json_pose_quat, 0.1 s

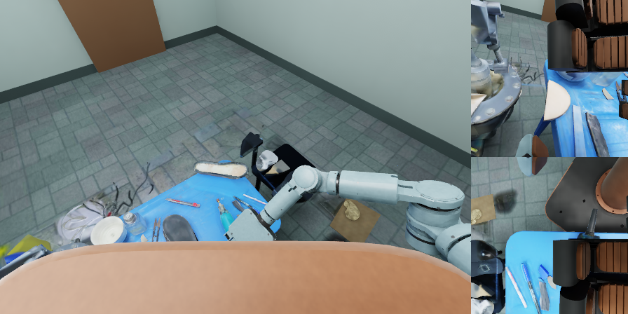R 219 -78 149, 26 -52 -82, 8 -83 55, 109, tips -76 -54 120, -108 -177 112, -83 -188 108, -14 -81 61, 6 -92 53. L 122 433 81, 42 45 -79, 86 -47 20, 100, tips -76 62 115, -99 174 111, -75 188 107, -12 82 61, 8 92 52. Base. Camera 60 1 814, 62 0 -79, 0 -100 0
{"right": {"position": [0.219, -0.078, 0.149], "rotation": [0.280, 0.950, 0.077, 0.113], "gripper": 0.109, "thumb": [-0.076, -0.054, 0.120], "index": [-0.108, -0.177, 0.112], "middle": [-0.083, -0.188, 0.108], "ring": [-0.014, -0.081, 0.061], "little": [0.006, -0.092, 0.053]}, "left": {"position": [0.122, 0.433, 0.081], "rotation": [0.080, -0.796, -0.510, -0.316], "gripper": 0.100, "thumb": [-0.076, 0.062, 0.115], "index": [-0.099, 0.174, 0.111], "middle": [-0.075, 0.188, 0.107], "ring": [-0.012, 0.082, 0.061], "little": [0.008, 0.092, 0.052]}, "base": [0.000, 0.000, 0.000]}

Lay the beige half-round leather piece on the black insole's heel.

{"right": {"position": [0.219, -0.079, 0.149], "rotation": [0.280, 0.950, 0.077, 0.112], "gripper": 0.110, "thumb": [-0.076, -0.055, 0.120], "ring": [-0.014, -0.082, 0.062], "little": [0.005, -0.092, 0.053]}, "left": {"rotation": [0.081, -0.795, -0.511, -0.317], "gripper": 0.071, "thumb": [-0.074, 0.069, 0.111], "index": [-0.091, 0.157, 0.115], "middle": [-0.067, 0.170, 0.112], "little": [0.008, 0.092, 0.053]}}
